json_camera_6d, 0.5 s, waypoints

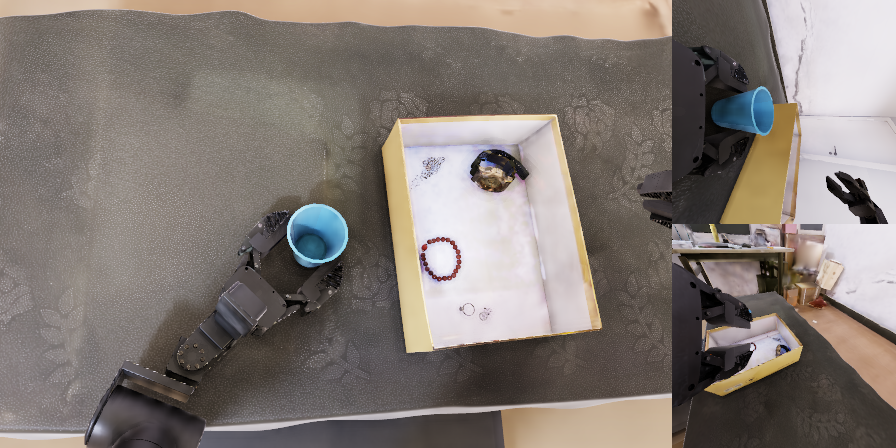R 372 -31 717, -72 -20 66, 54 44 72, 29. L -25 16 851, 62 -63 47, 73 69 -4, 64. Camera 856, 18 -25 -95
{"right": {"position": [0.372, -0.031, 0.717], "rotation": [0.440, -0.874, 0.207, 0.538, 0.441, 0.718], "gripper": 0.029}, "left": {"position": [-0.025, 0.016, 0.851], "rotation": [0.296, -0.369, -0.881, 0.727, 0.685, -0.043], "gripper": 0.064}}

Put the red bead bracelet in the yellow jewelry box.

{"right": {"position": [0.372, -0.031, 0.717], "rotation": [0.440, -0.874, 0.207, 0.538, 0.441, 0.718], "gripper": 0.031}, "left": {"position": [-0.034, 0.025, 0.844], "rotation": [0.294, -0.366, -0.883, 0.726, 0.686, -0.042], "gripper": 0.082}}
